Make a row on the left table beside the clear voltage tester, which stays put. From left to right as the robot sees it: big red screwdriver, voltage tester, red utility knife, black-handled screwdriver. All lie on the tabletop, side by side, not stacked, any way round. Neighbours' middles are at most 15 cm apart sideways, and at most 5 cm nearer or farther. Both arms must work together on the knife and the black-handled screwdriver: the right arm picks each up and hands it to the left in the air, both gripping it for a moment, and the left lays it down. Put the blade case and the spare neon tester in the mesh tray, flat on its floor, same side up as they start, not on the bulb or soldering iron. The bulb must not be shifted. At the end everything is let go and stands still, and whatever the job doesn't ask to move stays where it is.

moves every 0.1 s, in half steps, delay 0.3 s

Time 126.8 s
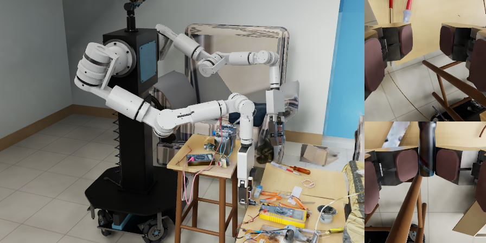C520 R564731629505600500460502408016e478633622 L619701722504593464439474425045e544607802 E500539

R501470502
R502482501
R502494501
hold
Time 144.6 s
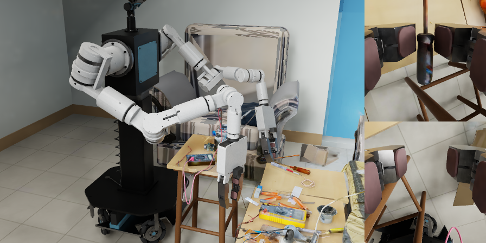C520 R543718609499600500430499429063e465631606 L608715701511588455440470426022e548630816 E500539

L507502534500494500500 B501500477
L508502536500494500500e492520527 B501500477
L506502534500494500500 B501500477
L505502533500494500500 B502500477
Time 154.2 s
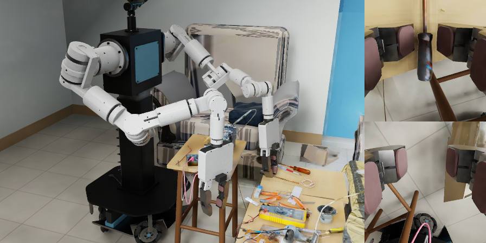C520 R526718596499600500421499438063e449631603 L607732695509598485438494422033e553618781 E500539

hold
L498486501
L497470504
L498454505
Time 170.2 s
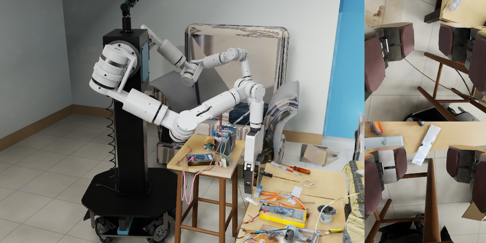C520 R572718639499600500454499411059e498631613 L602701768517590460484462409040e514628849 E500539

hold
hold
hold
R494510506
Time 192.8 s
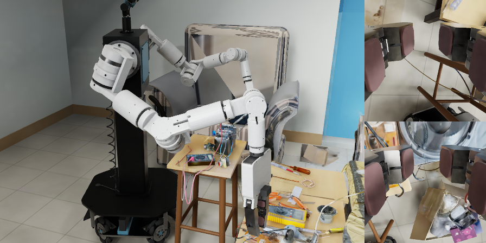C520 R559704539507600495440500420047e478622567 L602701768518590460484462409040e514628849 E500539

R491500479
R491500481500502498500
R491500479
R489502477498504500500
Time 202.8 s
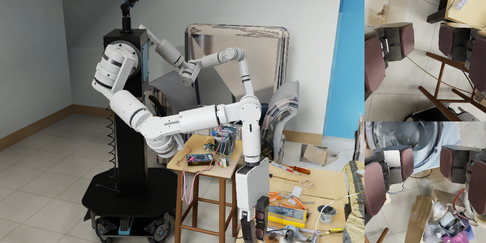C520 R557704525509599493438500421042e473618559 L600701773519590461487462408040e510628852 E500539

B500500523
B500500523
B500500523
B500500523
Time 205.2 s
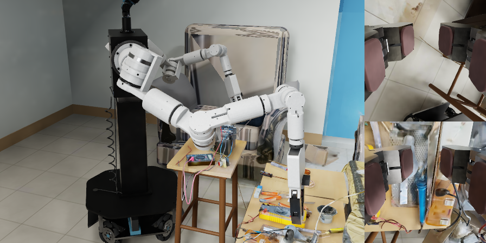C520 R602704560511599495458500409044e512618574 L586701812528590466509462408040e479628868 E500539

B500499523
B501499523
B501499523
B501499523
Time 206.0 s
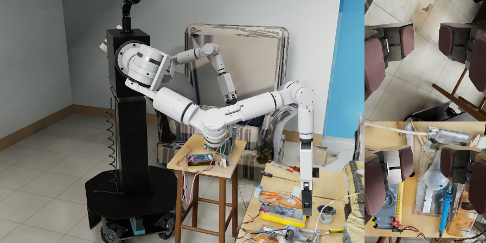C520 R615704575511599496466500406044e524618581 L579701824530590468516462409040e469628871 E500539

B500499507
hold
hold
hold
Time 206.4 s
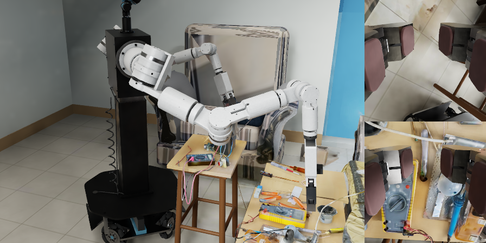C520 R619704581511599497469500405045e528618584 L576701829531590469519462409040e465628872 E500539

hold
hold
hold
hold
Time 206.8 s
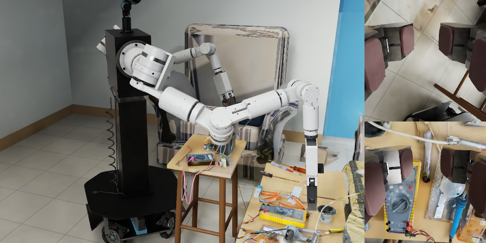C520 R620704581511599497469500405045e529618584 L575701830531590469519462409040e464628873 E500539

hold
hold
hold
hold
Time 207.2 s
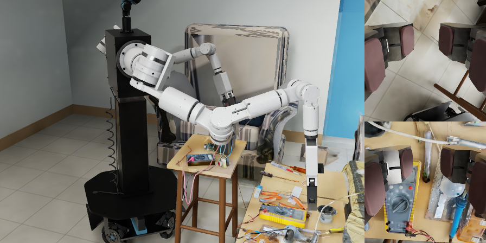C520 R620704581511599497469500405045e529618584 L575701830531590469519462409040e464628873 E500539

hold
hold
hold
hold
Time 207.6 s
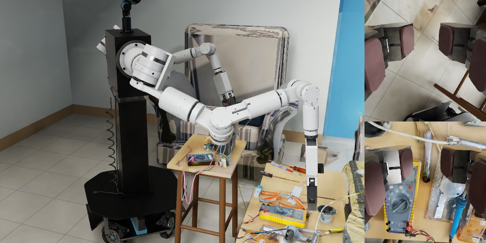C520 R620704581511599497469500405045e529618584 L575701830531590469519462409040e464628873 E500539

hold
hold
hold
hold
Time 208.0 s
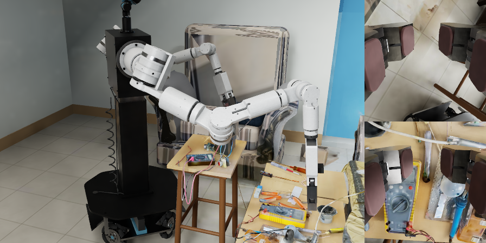C520 R620704581511599497469500405046e529618584 L575701830531590469519462409040e464628873 E500539

hold
hold
hold
hold
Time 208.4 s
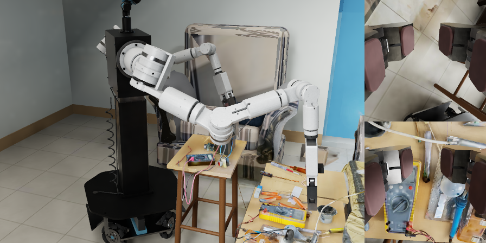C520 R620704581511599497469500405046e529618584 L575701830531590469519462409040e464628873 E500539

hold
hold
hold
hold
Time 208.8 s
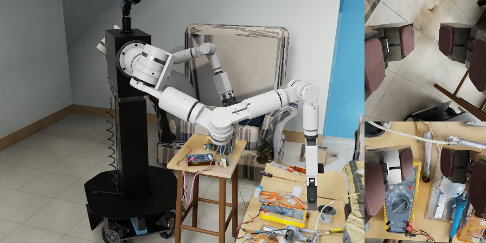C520 R620704581511599497469500405046e529618584 L575701830531590469519462409040e464628873 E500539

hold
hold
hold
hold
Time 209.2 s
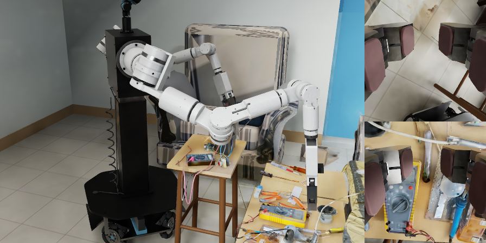C520 R620704581511599497469500405046e529618584 L575701830531590469519462409040e464628873 E500539

hold
hold
hold
hold
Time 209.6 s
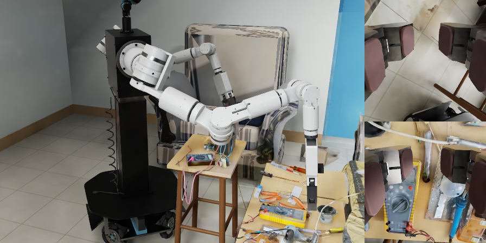C520 R620704581511599497469500405046e529618584 L575701830531590469519462409040e464628873 E500539

hold
hold
hold
hold
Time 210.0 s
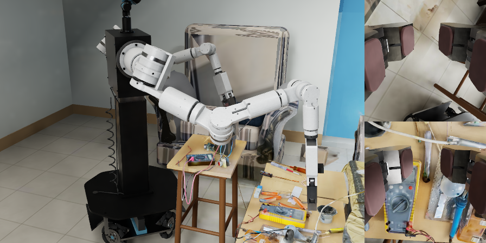C520 R620704581511599497469500405047e529618584 L575701830531590469519462409040e464628873 E500539

hold
hold
hold
hold
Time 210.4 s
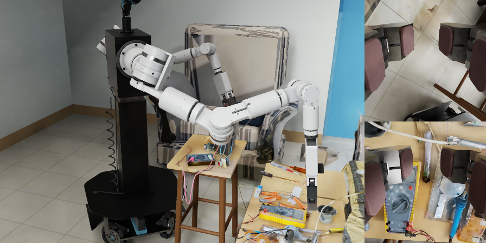C520 R620704581511599497469500405047e529618584 L575701830531590469519462409040e464628873 E500539

hold
hold
hold
hold
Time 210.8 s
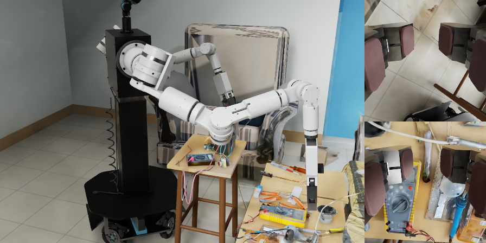C520 R620704581511599497469500405047e529618584 L575701830531590469519462409040e464628873 E500539

hold
hold
hold
hold
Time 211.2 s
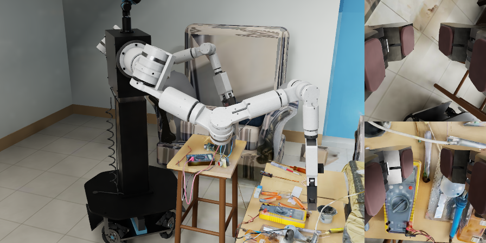C520 R620704581511599497469500405047e529618584 L575701830531590469519462409040e464628873 E500539

hold
hold
hold
R503512499500500500490
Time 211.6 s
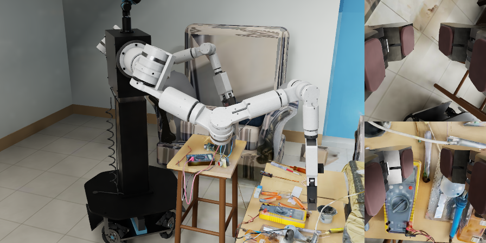C520 R620704581511599497469500405047e529618584 L575701830531590469519462409040e464628873 E500539

R503524497500500500493
R501528496497500501509
R501528496
R501528498
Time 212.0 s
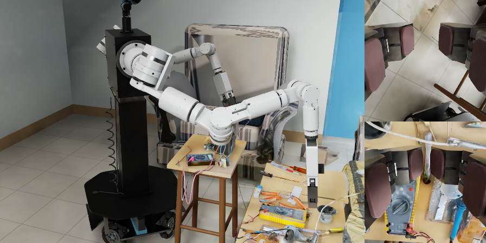C520 R621706581512599497469501405036e529619585 L575701830531590469519462409040e464628873 E500539

R501528496500500500508
R503530497
R501530496
R501528496500500500506
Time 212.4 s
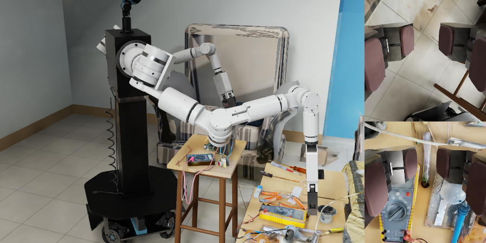C520 R621711580511599496469500405035e529620585 L575701830531590469519462409040e464628873 E500539

R501528496
R501526498
R501524498
R503520499
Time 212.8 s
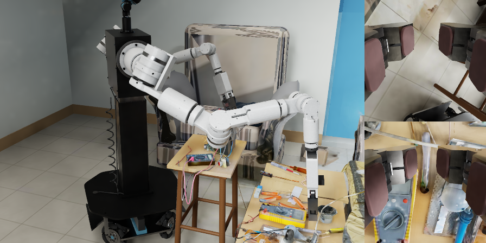C520 R622717579512599496469500405029e528622586 L575701830531590469519462409040e464628873 E500539

R501518498e501494496
R501514498e500492494
R499512497500500500507
R501512498
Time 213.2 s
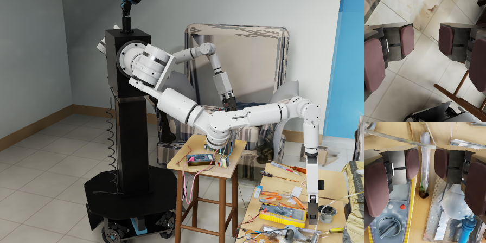C520 R622722580511599496469500405028e528623587 L575701830531590469519462409040e464628873 E500539

R502514501
R502512501499500502508
R500512500
R497512501
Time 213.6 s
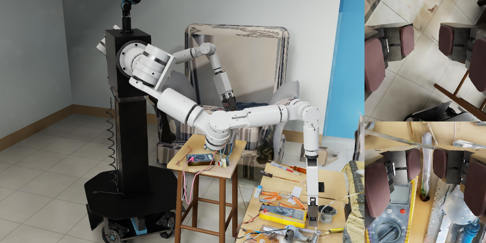C520 R623724579512599496469500405036e528622586 L575701830531590469519462409040e464628873 E500539

R502508501500500500508
R500508500
R500508500e496498492
R500508500500500500506
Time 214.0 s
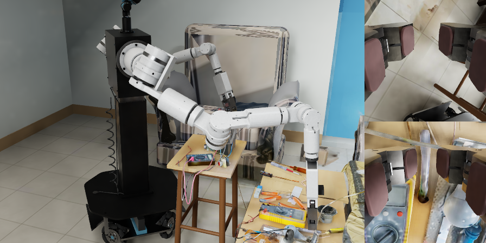C520 R622726579510599496468499405035e529622587 L575701830531590469519462409040e464628873 E500539

R501506498
R501506498
R500506500
R500504500
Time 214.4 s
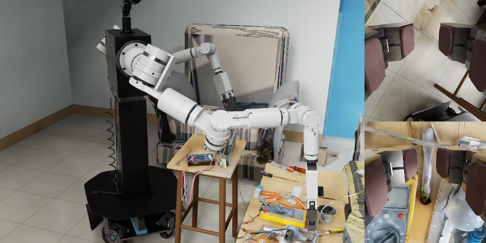C520 R622728580510599496469499405028e529622587 L575701830531590469519462409040e464628873 E500539

R500506500
R500506500
R500506500500500500505
R500506500
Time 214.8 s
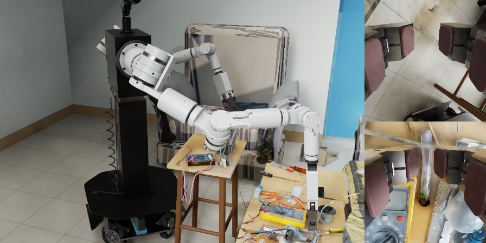C520 R623728579511599496468500405031e529622587 L575701830531590469519462409040e464628873 E500539

R502506501
R502506501500500500507
Re498496493
Re497494491
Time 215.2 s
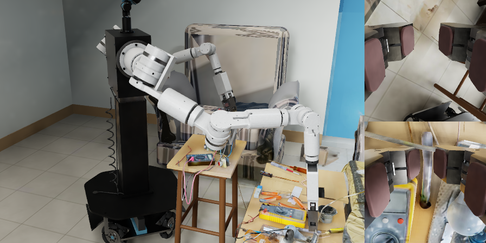C520 R623729580511599496468500405036e529622588 L575701830531590469519462409040e464628873 E500539

R499500497500500500508
hold
hold
R500502500500500500506
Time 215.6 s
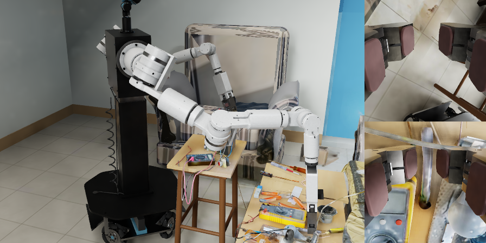C520 R622731580510599496469499405035e529622588 L575701830531590469519462409040e463628873 E500539

hold
hold
R500500500500500500505
hold
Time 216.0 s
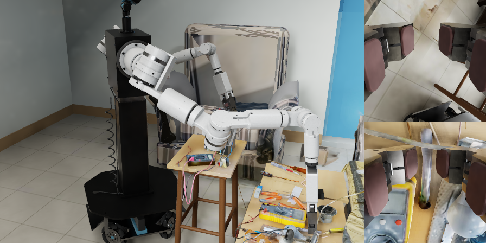C520 R622731580510599496468499405027e529622587 L575701830531590469519462409040e463628873 E500539

hold
hold
hold
hold
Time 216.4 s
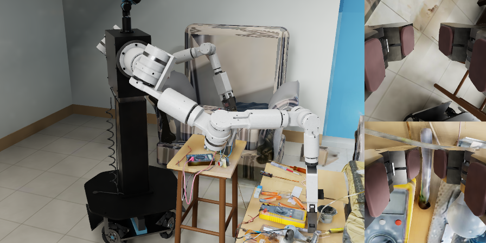C520 R622731580510599496469499405032e529622587 L575701830531590469519462409040e463628873 E500539

hold
R500502500500500500507
hold
hold
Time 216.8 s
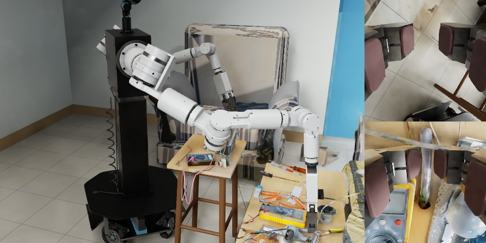C520 R622731580510599496469499405036e529622587 L575701830531590469519462409040e463628873 E500539

R500500500500500500506
hold
hold
hold
